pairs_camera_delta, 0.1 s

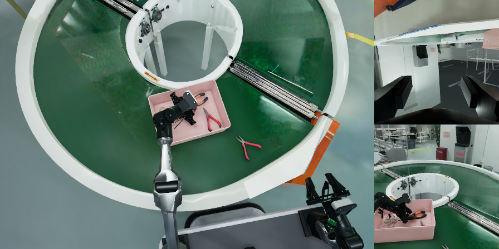R 505 201 855, -22 -88 42, -98 19 -12, 71. L 20 -92 1027, 47 -29 84, -58 -81 4, 34. Camera 996, 0 -27 -96

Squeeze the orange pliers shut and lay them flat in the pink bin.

R: position x=+0 y=+0 z=+0 rotation rx=+0.0 ry=+0.1 rz=+0.0 | L: position x=+10 y=+1 z=+0 rotation rx=-0.5 ry=+2.5 rz=-0.6 grip=-34
